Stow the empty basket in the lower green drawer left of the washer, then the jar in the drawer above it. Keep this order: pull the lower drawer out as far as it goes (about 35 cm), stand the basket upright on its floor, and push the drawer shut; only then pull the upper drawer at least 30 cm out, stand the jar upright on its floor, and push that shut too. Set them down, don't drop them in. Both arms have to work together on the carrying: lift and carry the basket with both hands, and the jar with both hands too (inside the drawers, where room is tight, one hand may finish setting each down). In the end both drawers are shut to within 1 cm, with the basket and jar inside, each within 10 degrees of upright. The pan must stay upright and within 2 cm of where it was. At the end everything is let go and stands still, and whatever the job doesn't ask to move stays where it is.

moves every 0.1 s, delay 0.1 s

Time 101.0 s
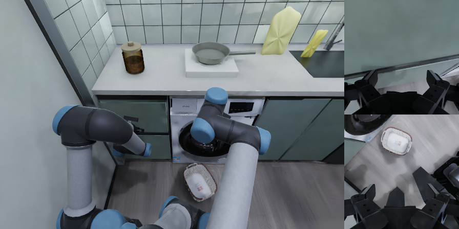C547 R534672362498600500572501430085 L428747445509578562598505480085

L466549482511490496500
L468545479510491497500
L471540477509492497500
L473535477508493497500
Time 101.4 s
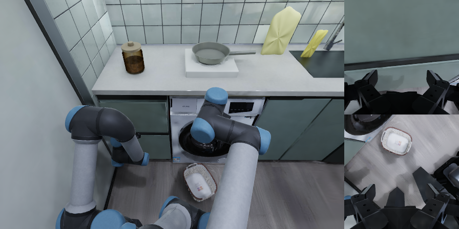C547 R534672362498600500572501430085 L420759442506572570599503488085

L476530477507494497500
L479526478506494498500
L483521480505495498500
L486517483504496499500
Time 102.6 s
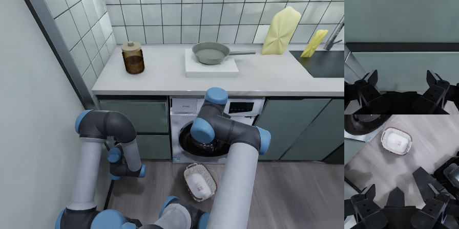C547 R534672362498600500572501430085 L412769434503564577600500496085

L499501498
hold
hold
hold
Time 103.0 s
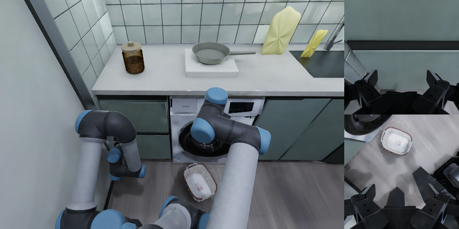C547 R534672362498600500572501430085 L411770434503564577600500497085

hold
L501502507505500500460
L501504512510500500460
L501506517515500500460
L501508521518500500490
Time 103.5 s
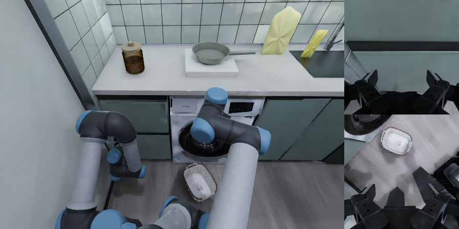C547 R534672362498600500572501430085 L411770435503562579600500497078

L501509522520500500460
L501509522521500500460
L501509522521501500460
L501508521520501501460
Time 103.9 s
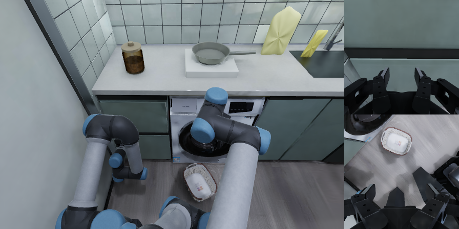C547 R534672362498600500572501430085 L411772440503549587600499497039

L501508520519501501467
L501507517516500501482
L501506516515500500494
L501505514514500500495
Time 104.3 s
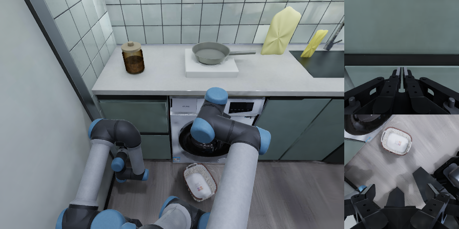C547 R534672362498600500572501430085 L411774444503534594600500497003

L501504514513500500500
L501504513512500500500
L501504512510500500500
L501503511509500500499
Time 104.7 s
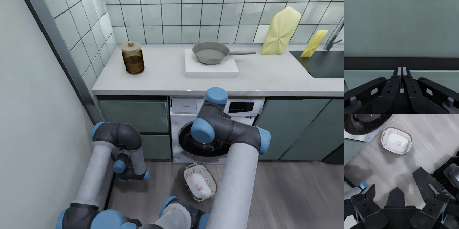C547 R534672362498600500572501430085 L411775448503524597600500497001

L501502508507500500499
L501502508507500500499
L501501507506500500499
L501501507506500500499
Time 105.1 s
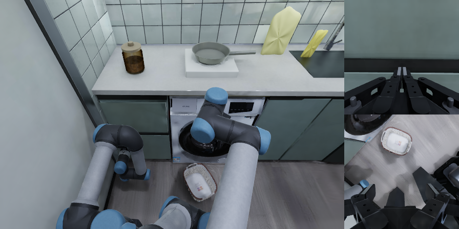C547 R534672362498600500572501430085 L412776450503518598600499497001

L501501507505501501499
L501501507505501501499
L501501506505501501499
L501500506504500500499
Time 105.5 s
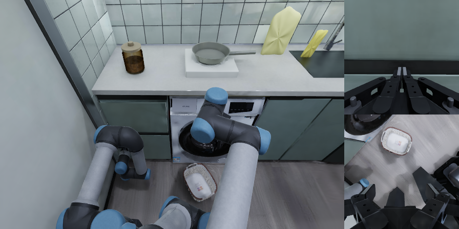C547 R534672362498600500572501430085 L412776451503514599600500497001

L501500505504500500499
L501500505504500500499
L501500505504500500499
L501500505504500500499
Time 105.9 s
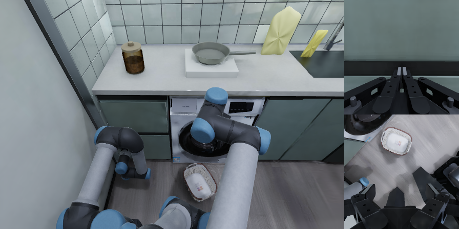C547 R534672362498600500572501430085 L412776452503510599600500497001

L501500505503500500499
L501500505503500500499
L501500505503500500499
L501500505503500500499
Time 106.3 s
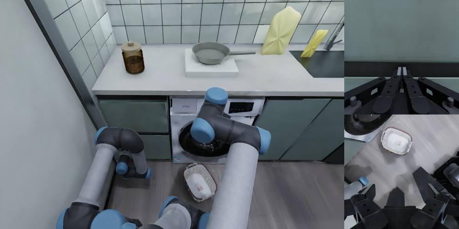C547 R534672362498600500572501430085 L412777453503508600600500497001

L501500504504500500499
L501500503
L501500502
L501500502
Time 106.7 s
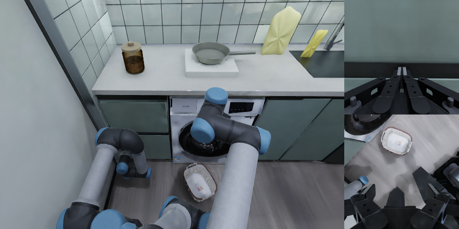C547 R534672362498600500572501430085 L412777454503505600600500497001

hold
hold
hold
hold
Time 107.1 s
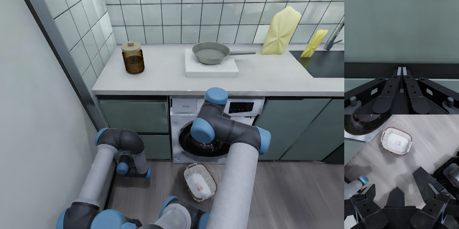C547 R534672362498600500572501430085 L412777455503504600600500497001

hold
L501500501
L501500502
L501500503
L501500503
L500500503
L500500503
L500500503
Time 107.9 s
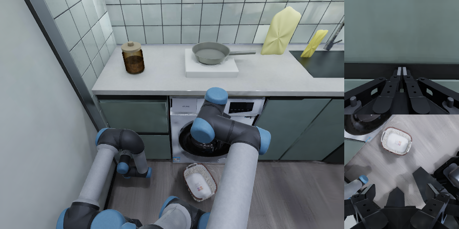C547 R534672362498600500572501430085 L412777455503504600600500497001

L500500503
L500500503
L500500503
L500500503
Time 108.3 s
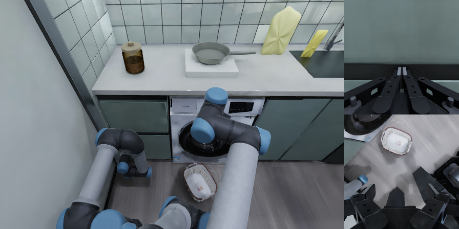C547 R534672362498600500572501430085 L412777456503504600600500497001

L500500503
L500500503
L500500503
L500500503
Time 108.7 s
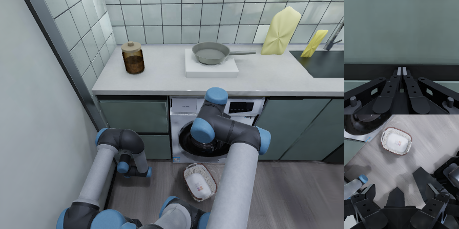C547 R534672362498600500572501430085 L412777456503504600600500497001

L500500503
L500500503
L500500503
L500500500
hold
L500500499
L500500498
hold
L500501498
L500502499
L500503499
L500504499
L500504499
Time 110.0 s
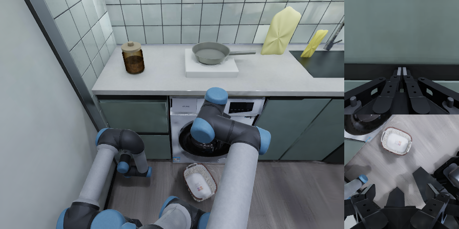C547 R534672362498600500572501430085 L412777457503504600600500497001

L500504499
L500504499
L500504499
L500504499
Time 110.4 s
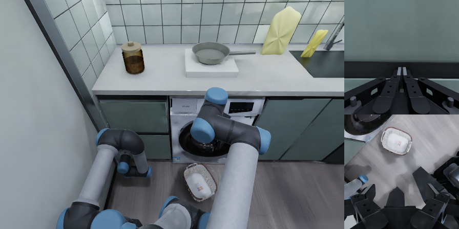C547 R534672362498600500572501430085 L412778456503504600600500497001

L500504500
L500505500
L500505500
L500505500
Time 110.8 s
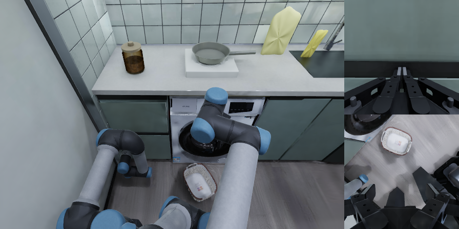C547 R534672362498600500572501430085 L412778456503503600600500497001

L500505499
L500505499
L500505499
L500505499
L500505499
L500505499
L500505499
L500507499
L500508499
L500508499
L500508499
L500508498
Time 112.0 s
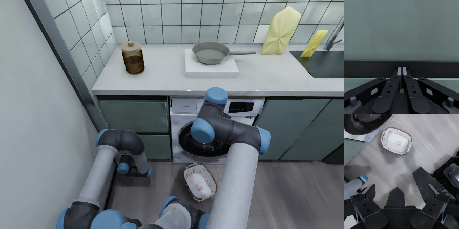C547 R534672362498600500572501430085 L412778456503502600600500497001

L500508496
L500508493
L500508490
L500508487
L500508484
L500508482
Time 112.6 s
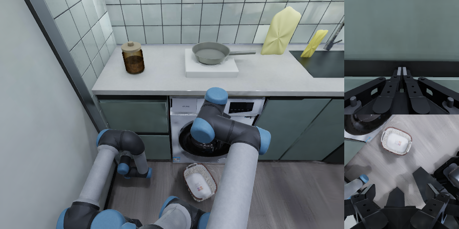C547 R534672362498600500572501430085 L412778455503502600600500497001

L500508480
L500508480
L500508479
L500508479
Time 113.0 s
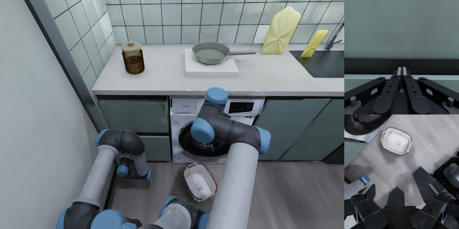C547 R534672362498600500572501430085 L412778451503502600600500497001

L500508479
L500508479
L500508479
L500508479
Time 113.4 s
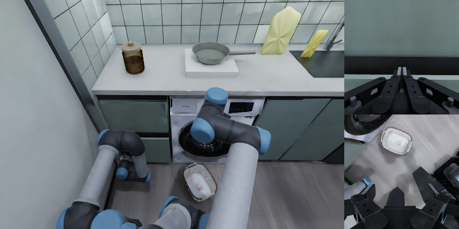C547 R534672362498600500572501430085 L412778447503502600600500497001

L500508480
L500503484494500500499
L500498488490500500499
L500494491487500500499
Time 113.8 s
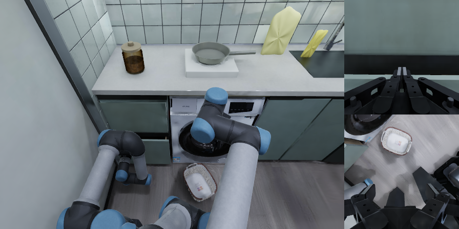C547 R534672362498600500572501430085 L412778443503503600600500497001

L500490494484500500499
L500489499481500500499
L500490503477500500499
L500492507474500500499
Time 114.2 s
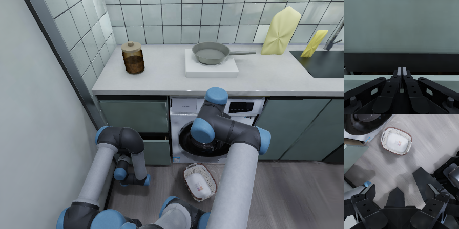C547 R534672362498600500572501430085 L412777441503515599600500497001

L500495509471500500499
L499497510470500499499
L499498510470500499499
L498501511472500499499
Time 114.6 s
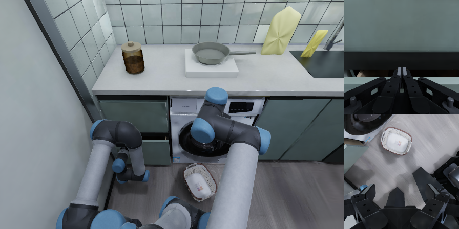C547 R534672362498600500572501430085 L412776444503537593600500496001

L498504511474499499499
L498508512477499500499
L498511513480499500499
L498511505482499500499
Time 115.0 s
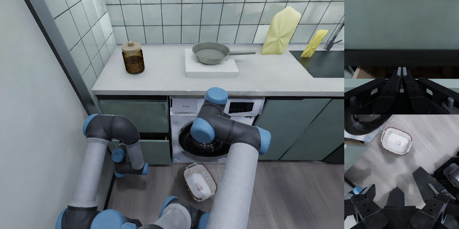C547 R534672362498600500572501430085 L412777447503557582600500497001

L497510496484500500499
L497509488485500500499
L497507486489500500499
L497507481490500500499
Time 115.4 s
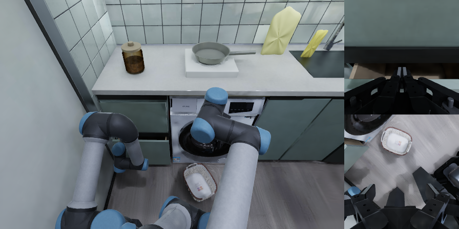C547 R534672362498600500572501430085 L412779448502567574600500496001

L497508477490499500499
L497508473490499500499
L496509471489499500499
L496509469489499500499
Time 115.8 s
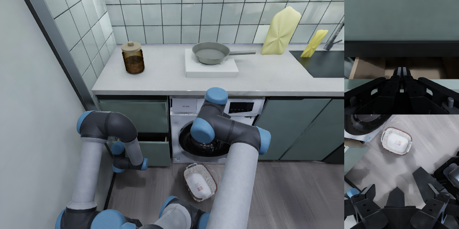C547 R534672362498600500572501430085 L412779444502572570600500496001

L496509469489499500499
L497508471490500499499
L497507471491500499499
L497506472491500499499
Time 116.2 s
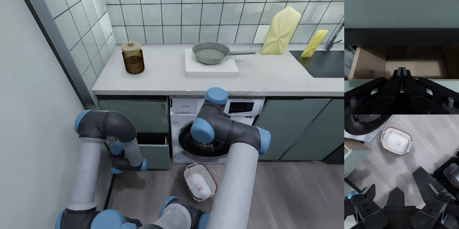C547 R534672362498600500572501430085 L412781438502577564600500496001

L496505471491499500499
L496505471491499500499
L496504470491499500499
L496504470491499500499
